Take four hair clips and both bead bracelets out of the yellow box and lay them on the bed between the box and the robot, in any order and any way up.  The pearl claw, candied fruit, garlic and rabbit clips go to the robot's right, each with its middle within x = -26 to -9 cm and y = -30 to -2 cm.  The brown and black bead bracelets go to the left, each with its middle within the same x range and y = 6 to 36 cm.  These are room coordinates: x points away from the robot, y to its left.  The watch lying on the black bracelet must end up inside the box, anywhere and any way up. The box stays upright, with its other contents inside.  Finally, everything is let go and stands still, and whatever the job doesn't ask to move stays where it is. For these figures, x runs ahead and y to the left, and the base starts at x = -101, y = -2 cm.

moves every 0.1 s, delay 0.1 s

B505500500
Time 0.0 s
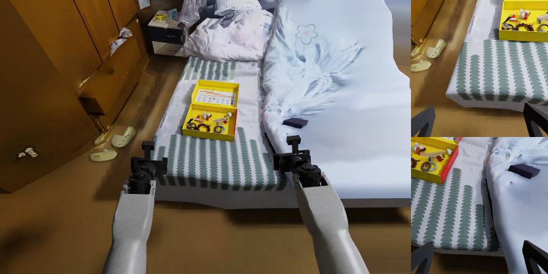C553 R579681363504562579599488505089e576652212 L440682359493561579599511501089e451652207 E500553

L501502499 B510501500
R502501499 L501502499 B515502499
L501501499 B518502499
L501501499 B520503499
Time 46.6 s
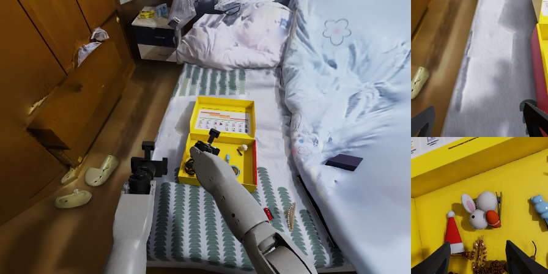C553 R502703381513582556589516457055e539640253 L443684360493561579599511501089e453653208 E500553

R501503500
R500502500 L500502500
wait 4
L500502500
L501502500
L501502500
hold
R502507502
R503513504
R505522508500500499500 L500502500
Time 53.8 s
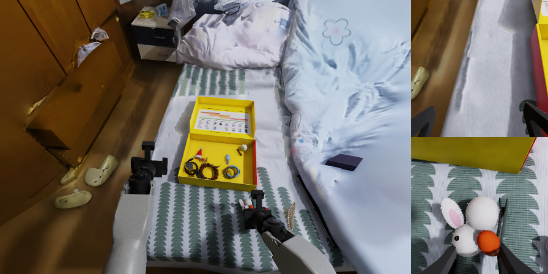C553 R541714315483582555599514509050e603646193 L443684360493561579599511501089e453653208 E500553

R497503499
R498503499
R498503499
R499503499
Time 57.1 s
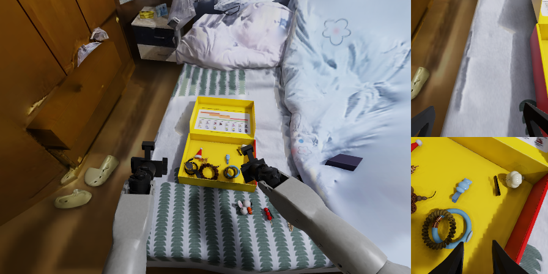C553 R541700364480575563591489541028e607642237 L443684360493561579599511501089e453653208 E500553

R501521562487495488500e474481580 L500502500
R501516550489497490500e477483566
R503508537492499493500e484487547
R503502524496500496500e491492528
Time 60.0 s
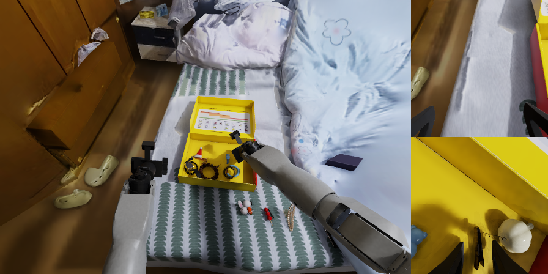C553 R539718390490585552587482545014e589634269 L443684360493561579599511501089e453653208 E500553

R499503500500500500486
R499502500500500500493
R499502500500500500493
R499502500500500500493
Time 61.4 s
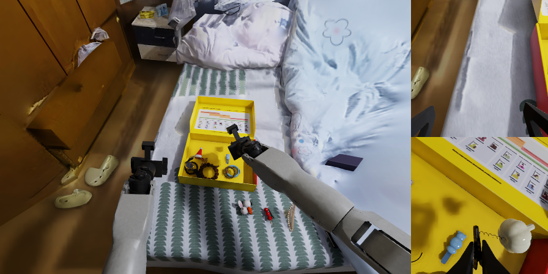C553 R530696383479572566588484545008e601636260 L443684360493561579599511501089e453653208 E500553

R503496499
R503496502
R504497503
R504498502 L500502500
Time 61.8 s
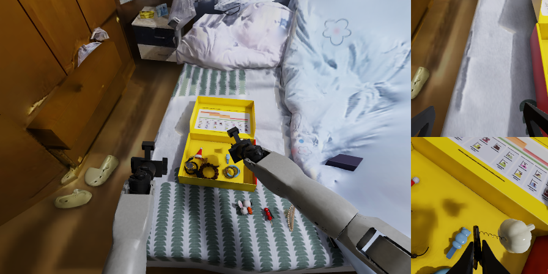C553 R530696382478571567588485545008e602637257 L443684360493561579599511501089e453653208 E500553

R503499502 L500502500
R502500502
hold
L500502500
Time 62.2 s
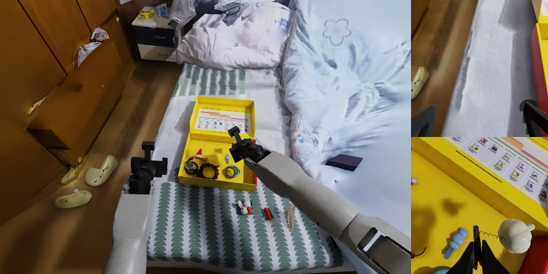C553 R531695383478571567588484545008e603637257 L443684360493561579599511501089e453653208 E500553

hold
R500502500
R500502500
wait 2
R500502500
R500502500
R501502494
R501502488500501500493
R501503473500502500493 L500502499
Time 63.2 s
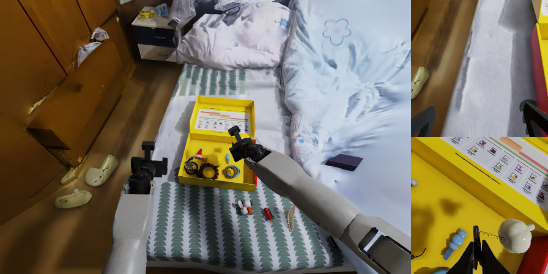C553 R531692383479569569588483544008e604637255 L443684360493561579599511501089e453653208 E500553

R501507458498503501493
R501511440497503501493
R501514429497503501493
R502512425498503501493
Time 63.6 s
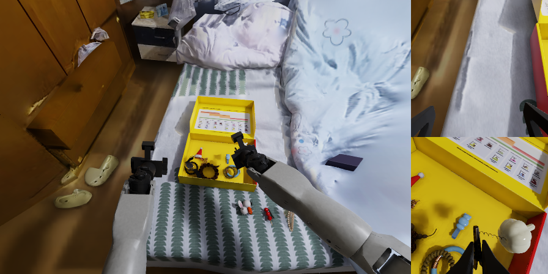C553 R533691366482569571591484539008e609640243 L443684360493561579599511501089e453653208 E500553

R502511423497503501493
R504508424498504502493
R503506424498504502493
R503507422498504502493e516499439
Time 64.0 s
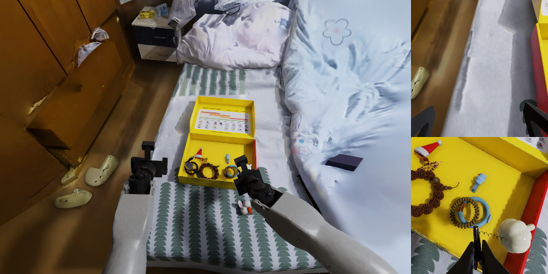C553 R534692341485569571593485534008e615642223 L443684360493561579599511501089e453653208 E500553

R502508419497504502493e515496437
R502508417497504502493e512494435
R503508417498505501493e510491433 L500502500
R503520422495504501493e505491438
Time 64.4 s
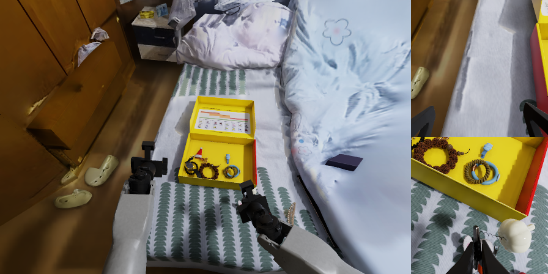C553 R536693317488570571595487529008e619640204 L443684360493561579599511501089e453653208 E500553

R502532426492504501493e500492444
R502546445490502501493e493498461
R501553465488501501493
R499547486490501500493
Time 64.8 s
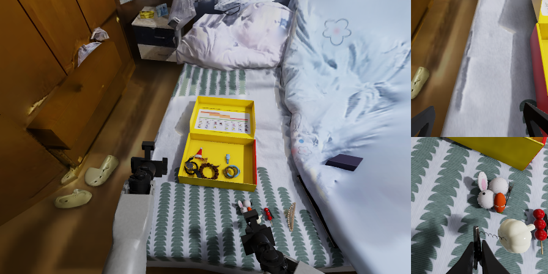C553 R538709294489578562596491528008e619639190 L443684360493561579599511501089e453653208 E500553

R499532501493501500493
R497520504496500501493
R497515501497500501493
R498508499498500501518
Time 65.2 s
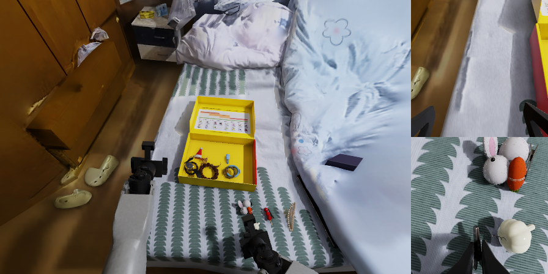C553 R538717296490581557596492527008e616640190 L443684360493561579599511501089e453653208 E500553

R497505497499499501518
R498505497499499500515 L500502500
R499504498e496503497
R499503499
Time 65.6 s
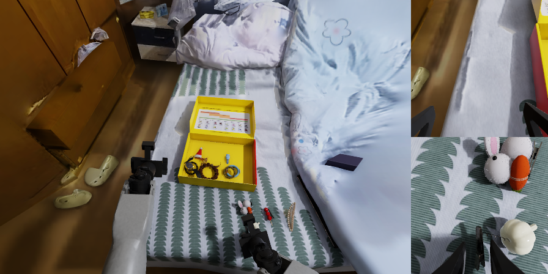C553 R538717296490581557596492528024e616641191 L443684360493561579599511501089e453653208 E500553

R498504497
R498503498
R499503499
R499502499
R499502499
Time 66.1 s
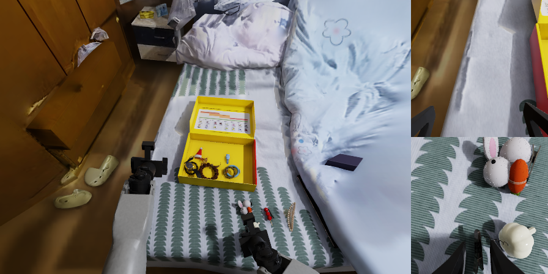C553 R537717297490581557596493528024e615641191 L443684360493561579599511501089e453653208 E500553

R500502499
hold
hold
L500502500
R500502500
R500502500
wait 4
R500497499501500500500 L503502500499502501500
R500493498503500501500 L507502501498504502500
R504481496507501501500 L514504502496509505500
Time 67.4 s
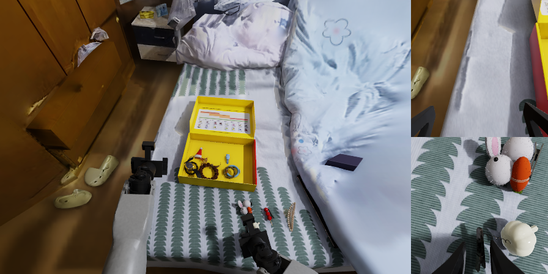C553 R537716296489581558596493528024e616640189 L444685360494562578599511498089e451653209 E500553

R508471494510502500500 L517503503495513507500
R519463493510504500500 L521502505493517510490
R527460494508506502500 L522502506492520512490
R533464498505507502500e513485473 L525501508492522512488
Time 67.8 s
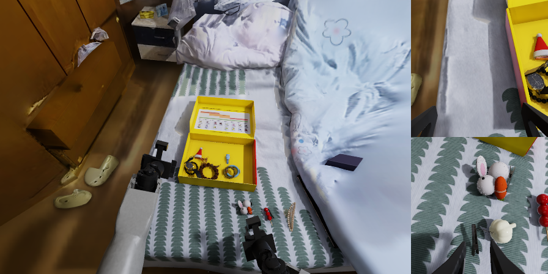C553 R542701294490572568597492522024e620636183 L457687360505570571594520473079e440651214 E500553

R533472500502508502500e507488475 L523500509492521512495
R524482497500507502500 L521500510492521513491
R516488495499505502500 L523500510492521513494
R513492498499503501500 L522498511492521513491
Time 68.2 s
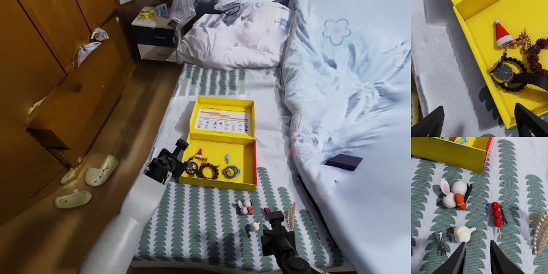C553 R553691295495571570599495512024e624631175 L472689361515582556574528439066e424644229 E500553

R511495500e496499489 L521497513492521513495
R506498501e492502490 L523498513491522513491
L527499513490523514494e491475560
R496503497 L530500513489525515491e499473564
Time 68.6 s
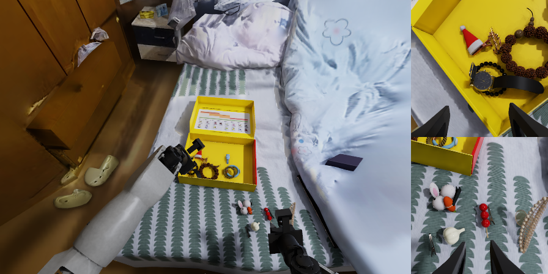C553 R557690296497571571599493511024e623631173 L482690362516590541552527419055e418637245 E500553

R499503499 L534499513488526516494e507470568
L537500514487528517491e515468571
Re493503494 L539502515487529518494e524467573
Re492503493 L538507516487529518492e533470569
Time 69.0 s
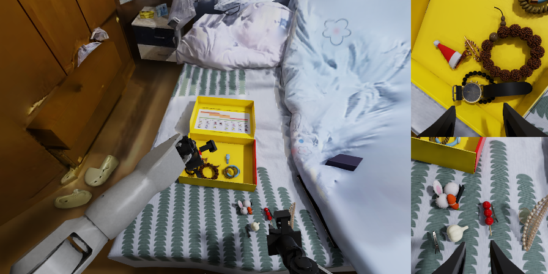C553 R556690296496571570599494512024e622631172 L488693363512595528531523408044e420630260 E500553

R499502498 L541511515487528518500e543473564
R500502499 L533518515490523516500e545481551
R501502500 L526522516493517512500e544488537
R501501501 L517516514497508506500e531497519
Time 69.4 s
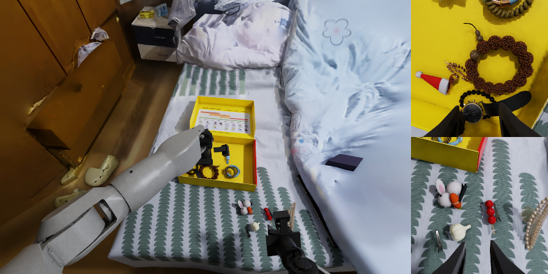C553 R555690295496571570599495511024e621631171 L499700366500599512500512401039e429625274 E500553

L509510508
R500502500 L500508501
Re496503496 L495506500
Re496503496 L498504499
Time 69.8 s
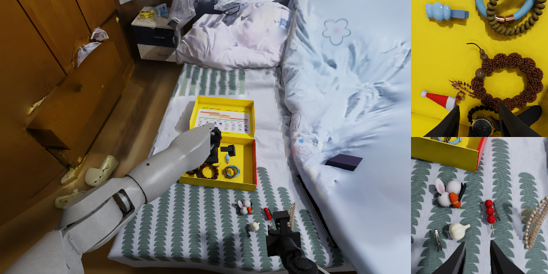C553 R556690296497571570599494511024e621631171 L502702368500599512499512401039e436624278 E500553

R500502499 L499503500
R500502499 L498503500
L499502500
L499502500
